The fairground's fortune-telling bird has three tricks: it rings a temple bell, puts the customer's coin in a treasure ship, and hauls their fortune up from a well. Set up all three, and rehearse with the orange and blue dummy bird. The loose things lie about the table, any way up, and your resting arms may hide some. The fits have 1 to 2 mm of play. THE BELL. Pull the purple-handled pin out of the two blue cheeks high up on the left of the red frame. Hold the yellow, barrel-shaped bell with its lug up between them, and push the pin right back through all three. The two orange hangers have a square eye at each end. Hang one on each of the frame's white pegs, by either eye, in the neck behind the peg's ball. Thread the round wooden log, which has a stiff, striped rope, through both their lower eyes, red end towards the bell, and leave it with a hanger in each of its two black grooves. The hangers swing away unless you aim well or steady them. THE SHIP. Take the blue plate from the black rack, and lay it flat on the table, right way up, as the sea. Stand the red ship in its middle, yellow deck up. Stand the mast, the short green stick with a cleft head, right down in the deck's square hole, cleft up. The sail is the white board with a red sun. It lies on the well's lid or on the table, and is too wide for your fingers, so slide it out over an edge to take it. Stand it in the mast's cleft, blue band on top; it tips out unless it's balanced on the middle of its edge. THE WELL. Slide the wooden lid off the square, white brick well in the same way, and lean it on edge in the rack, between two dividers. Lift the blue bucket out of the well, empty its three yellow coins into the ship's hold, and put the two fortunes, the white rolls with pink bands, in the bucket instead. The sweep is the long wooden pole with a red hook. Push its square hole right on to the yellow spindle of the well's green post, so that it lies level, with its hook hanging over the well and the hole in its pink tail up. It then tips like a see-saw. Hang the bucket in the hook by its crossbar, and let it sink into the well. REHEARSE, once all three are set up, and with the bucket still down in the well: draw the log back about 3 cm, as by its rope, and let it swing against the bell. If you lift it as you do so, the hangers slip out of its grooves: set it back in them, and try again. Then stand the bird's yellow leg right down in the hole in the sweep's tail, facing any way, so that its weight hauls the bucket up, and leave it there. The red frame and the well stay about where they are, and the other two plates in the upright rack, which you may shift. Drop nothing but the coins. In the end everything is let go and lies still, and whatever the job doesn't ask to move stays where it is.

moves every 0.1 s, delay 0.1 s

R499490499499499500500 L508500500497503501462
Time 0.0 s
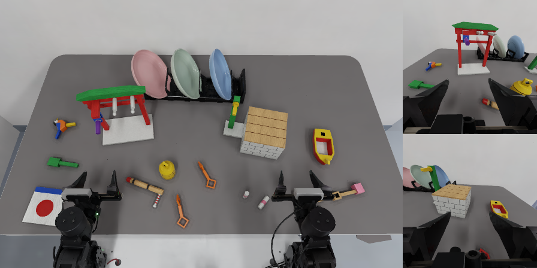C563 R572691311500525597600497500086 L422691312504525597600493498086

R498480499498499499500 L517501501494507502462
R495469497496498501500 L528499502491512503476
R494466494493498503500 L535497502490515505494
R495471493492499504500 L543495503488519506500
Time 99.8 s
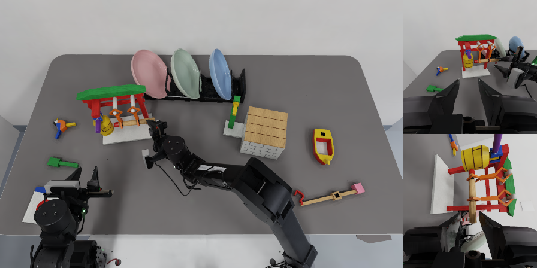C563 R457693353440523577498404527039 L420673310501534594600499500039

R505493492
R504493494
R504493493
R504494493
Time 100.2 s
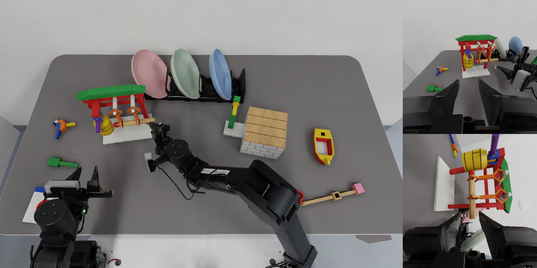C563 R460692350440523577498404527039 L420673310501534594600499500039

R503493493
R502494496
R500494498
R500495499
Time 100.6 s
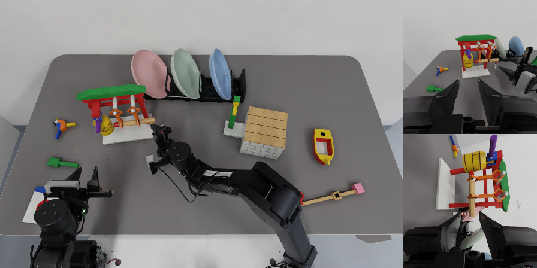C563 R461692349440523577498404527039 L420673310501534594600499500039

R500495499
R500496499
R500496499
R500497499
R499497500
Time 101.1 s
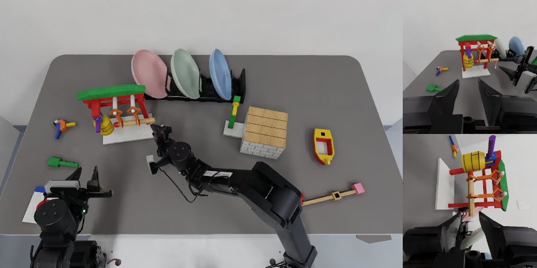C563 R461691349440522577498404526039 L420673310501534594600499500039

R499499500
hold
hold
R505494504496501504482
R511489507493503507482
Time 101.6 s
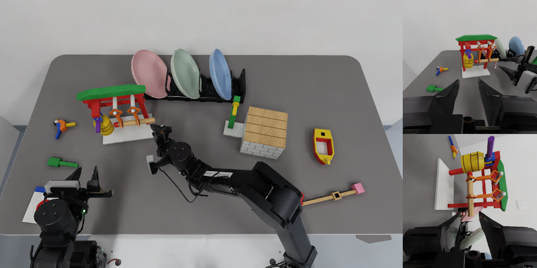C563 R461690349440522577499404527035 L420673310501534594600499500039

R520482513489505512491
R524481516486506515500
R529482519482508518500
R531483520480509520500
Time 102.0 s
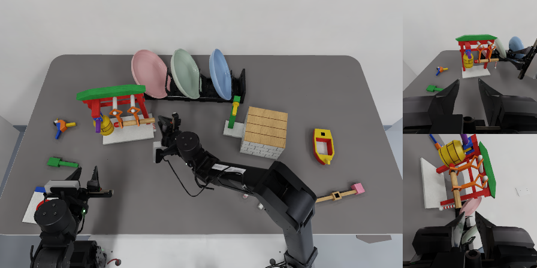C563 R469682354442522579517409538022 L420673310501534594600499500039

R531485522479510522500
R531488524479510522500
R529493525479510522500
R529495526479510522500
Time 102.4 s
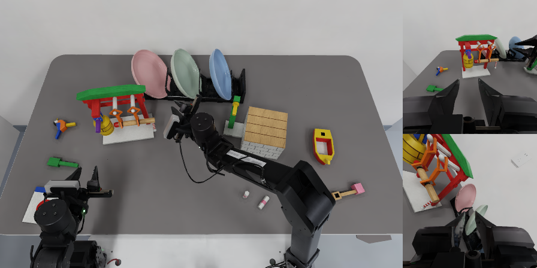C563 R480675364447527580546430554022 L420673310501534594600499500039

R528495526479509523500
R528494526480509523500
R528492524481509524500
R528491523481508525500
